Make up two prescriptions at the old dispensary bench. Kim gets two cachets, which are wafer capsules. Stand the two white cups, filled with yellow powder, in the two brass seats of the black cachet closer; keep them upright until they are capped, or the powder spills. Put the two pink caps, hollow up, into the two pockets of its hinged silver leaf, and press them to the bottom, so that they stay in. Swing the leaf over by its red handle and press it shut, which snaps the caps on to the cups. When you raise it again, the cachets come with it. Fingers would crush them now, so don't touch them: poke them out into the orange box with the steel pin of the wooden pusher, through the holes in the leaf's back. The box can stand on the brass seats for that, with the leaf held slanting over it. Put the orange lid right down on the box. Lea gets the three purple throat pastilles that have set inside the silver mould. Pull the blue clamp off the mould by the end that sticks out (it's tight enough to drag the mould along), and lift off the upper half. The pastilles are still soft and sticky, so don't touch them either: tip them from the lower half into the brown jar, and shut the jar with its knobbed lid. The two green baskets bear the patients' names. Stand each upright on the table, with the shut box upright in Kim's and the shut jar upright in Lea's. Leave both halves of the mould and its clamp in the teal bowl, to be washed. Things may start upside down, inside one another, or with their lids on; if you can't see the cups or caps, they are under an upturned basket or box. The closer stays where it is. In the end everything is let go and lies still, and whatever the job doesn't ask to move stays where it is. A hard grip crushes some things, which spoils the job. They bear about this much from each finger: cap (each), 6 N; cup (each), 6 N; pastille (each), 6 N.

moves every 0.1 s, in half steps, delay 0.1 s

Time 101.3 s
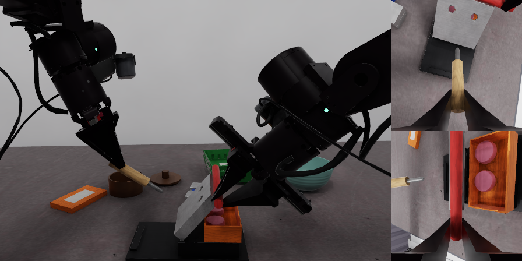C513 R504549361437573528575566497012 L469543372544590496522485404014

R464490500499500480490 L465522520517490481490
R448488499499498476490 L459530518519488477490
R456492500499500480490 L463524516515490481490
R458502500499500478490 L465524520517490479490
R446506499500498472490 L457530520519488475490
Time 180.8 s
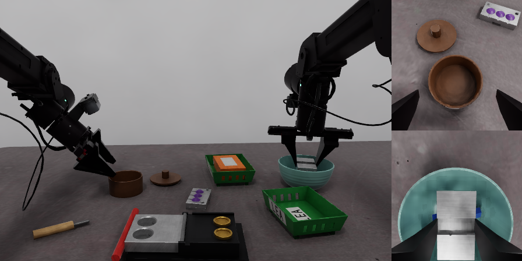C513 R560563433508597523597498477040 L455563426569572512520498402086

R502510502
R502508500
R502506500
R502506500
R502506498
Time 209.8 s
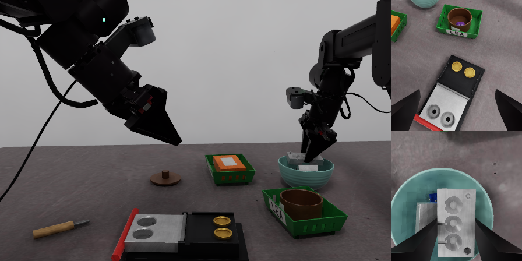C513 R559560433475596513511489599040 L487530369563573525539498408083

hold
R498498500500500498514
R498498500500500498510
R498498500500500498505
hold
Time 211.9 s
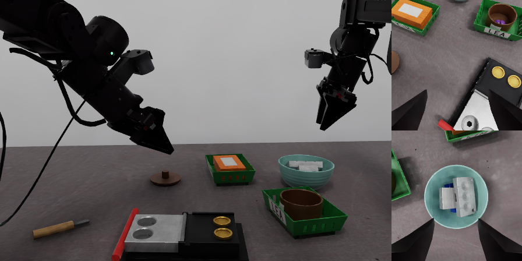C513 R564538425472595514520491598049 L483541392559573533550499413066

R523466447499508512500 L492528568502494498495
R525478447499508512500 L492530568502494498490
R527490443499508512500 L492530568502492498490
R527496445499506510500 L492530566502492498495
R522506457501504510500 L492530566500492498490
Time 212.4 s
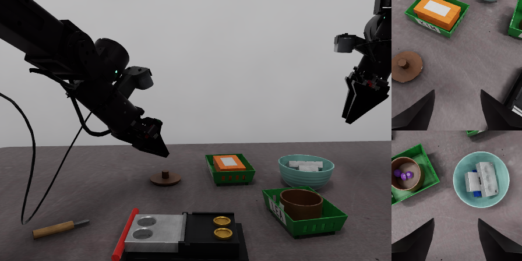C513 R571532410466593513528497596049 L481548408557573538556499417050

R516514465501504510500 L492532568500492498491
R514518471504504508500 L490532566500492498495
R507510484504502506500 L492534566500490498492
R500500498504498504500 L493532562500492498492
R496498504 L495530554500492498495
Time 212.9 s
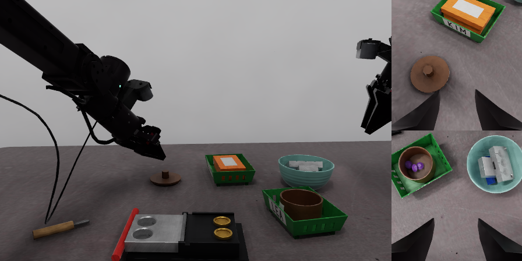C513 R576535403463592514532498595049 L478555424555572542561500421037

R496498502 L494526542500492500500
R496498502 L496522534500494500500
R496498502 L496518528
L497518524498496500500
L495516520
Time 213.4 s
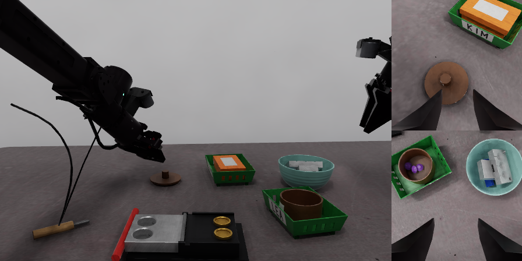C513 R575535403462591515531498595049 L477560433554571545564500423034

L495518514498496500500
L497518512
L499516514498496500500
L497514514
L495514510
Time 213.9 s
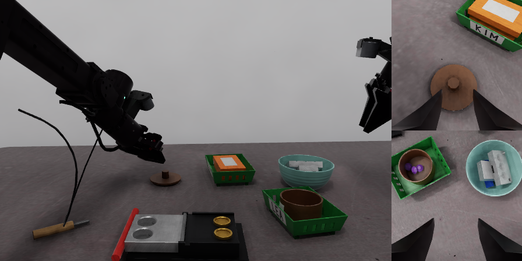C513 R575535403462591515531497595049 L477562437554571546565500424034

L496512506
L498510502
L500510502
L498510500
L498510500
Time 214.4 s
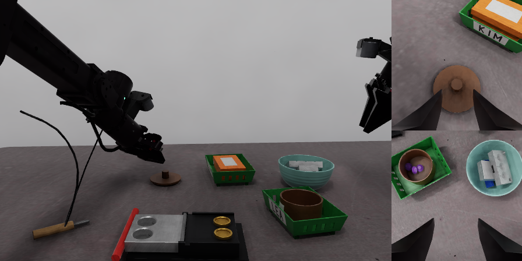C513 R575535403462591515531498595049 L477562437554571546566499424034

L498508500
L500506500
hold
hold
hold
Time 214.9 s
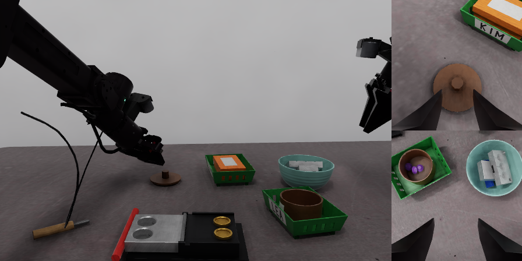C513 R575535403462591515531498595049 L477563438553571546566499425034

hold
L508518508
L517536517
L517542517
L519532513
L515514513
L509506511
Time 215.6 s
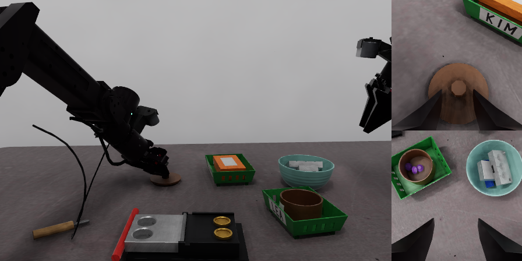C513 R575535403462591515531498595049 L480571441553572546566499425034

L504502504
L504498502
L502498502500498500473
L502498500500498500473
L502500500500500500485
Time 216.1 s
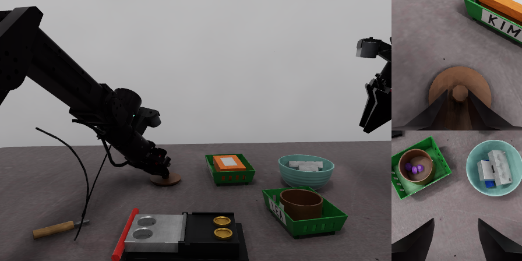C513 R575535403462591515531498595049 L480572441552571546567499426019

L502500500500500500491
L502500500500500500491
L502500500500500500491
L506480496
L508458492
L534436474
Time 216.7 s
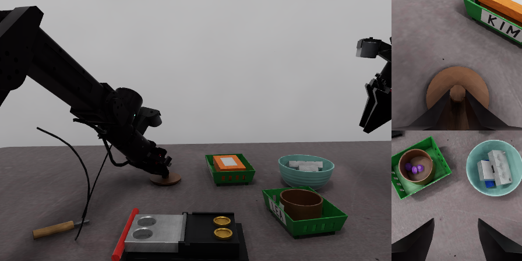C513 R575535403462591515531498595049 L480571441552572546567499426016

L554422459
L565436452502498498490
L559460451
L549474457
L548476459
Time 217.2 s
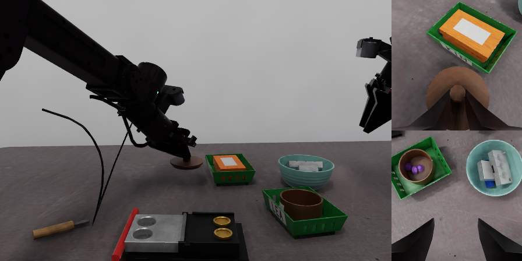C513 R575535403462591515531498595049 L494558431552572546567499425016

L552474459500494498490
L555476457
L557478457
L554480459
L552482459
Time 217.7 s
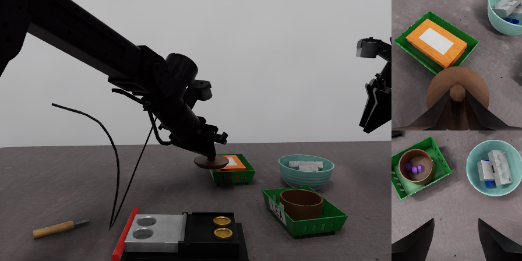C513 R575535403462591515531498595049 L507554421552572547568499427016

L555484457500496498490
L555486457
L554486459502494498490
L556488459502494498490
L556492459
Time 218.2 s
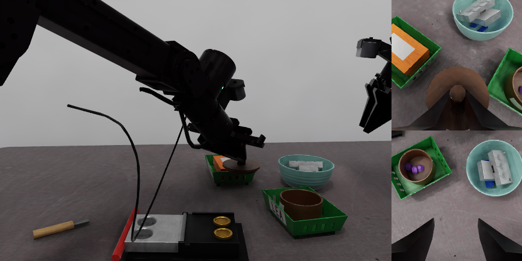C513 R575535403462591515531498595049 L523552408551572547569499428016

L554498459
L554500459
L550502463500494500490
L542502468
L531502478
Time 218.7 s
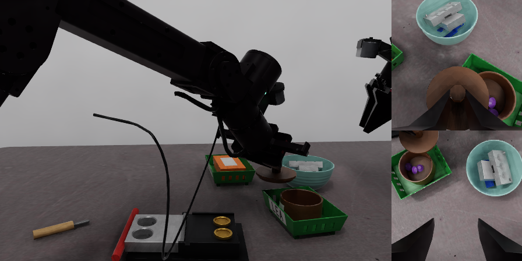C513 R575535403462591515531498595049 L536553398551572548569499428016

L525502485
L519502489
L514502493
L514500493
L512500495
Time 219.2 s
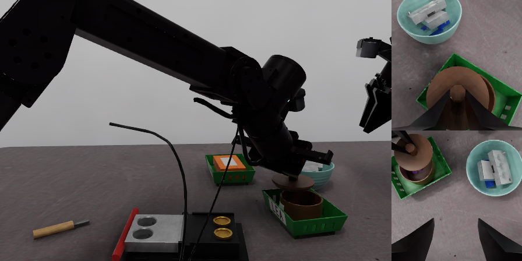C513 R575535403462591515531498595049 L542555393550572548570499429016

L510500495
L508500494
L510500497
L508496498
L502496502
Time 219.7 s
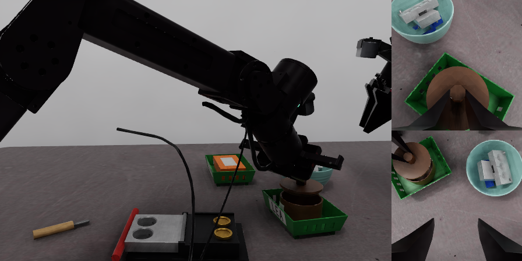C513 R575535403462591515531498595049 L545556391550572548570499429016

L498496504
L498494506
L498494506
L498494506
L498496504
L500496502
L500496502
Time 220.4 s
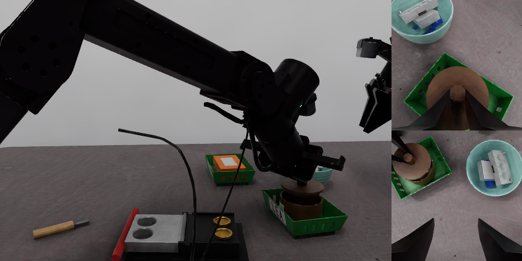C513 R575535403462591515531498595049 L544556391549572549571499429016

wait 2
L500508500
L500516500500498500490
L498520500498500502490
L498518500
L500522498
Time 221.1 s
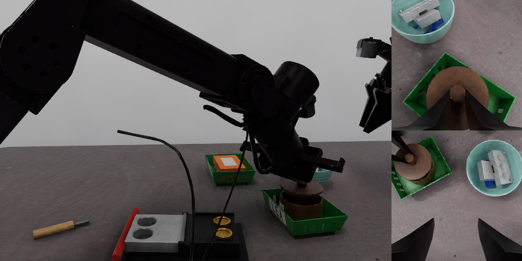C513 R575535403462591515531498595049 L544557392549572549571499430016

L500524496
L500522496
L502520498
L502518498
L500516496
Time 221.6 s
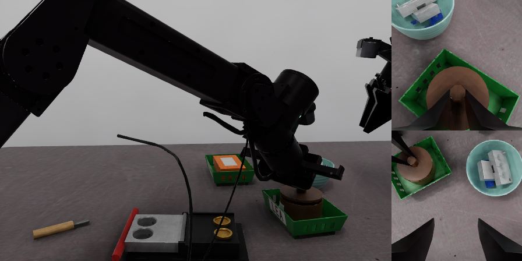C513 R575535403462591515531498595049 L544560392549572549571499430016

L500512496
L500510498498500502514
L500508498498500502510
L500508498498500502507
L498510496
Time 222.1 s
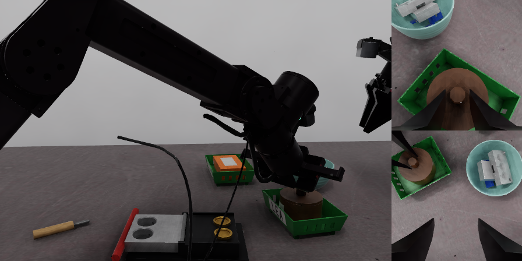C513 R575535403462591515531498595049 L545560392549572549571499430026

L498510498
L498506498
L498504498
hold
hold
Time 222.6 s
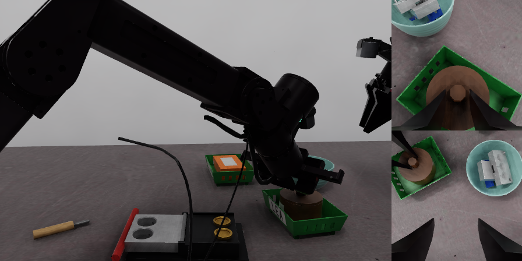C513 R575535403462591515531498595049 L544561392549573549571499430026

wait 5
L494482494
L487466485
L467446478
L453434473
L434430470
